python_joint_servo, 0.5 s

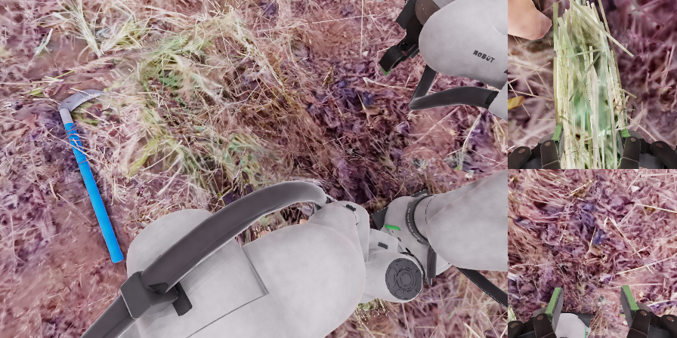R joints 5 -33 -11 -153 -7 120 -8, 360 -351 264, 0 0 -100, 18 -98 0, 71. L joints -38 19 -48 -151 40 160 -120, -33 -98 19, -2 0 -100, 0 -100 0, 57. Camera 143 103 933, 18 -8 -98, -41 -91 0
right.servo_j([0.094, -0.577, -0.187, -2.665, -0.122, 2.098, -0.146])
right.gripper.move(0.071)
left.servo_j([-0.658, 0.331, -0.838, -2.643, 0.691, 2.788, -2.093])
left.gripper.move(0.057)

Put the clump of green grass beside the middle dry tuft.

right.gripper.move(0.070)
left.servo_j([-0.645, 0.307, -0.845, -2.654, 0.685, 2.784, -2.083])
left.gripper.move(0.091)
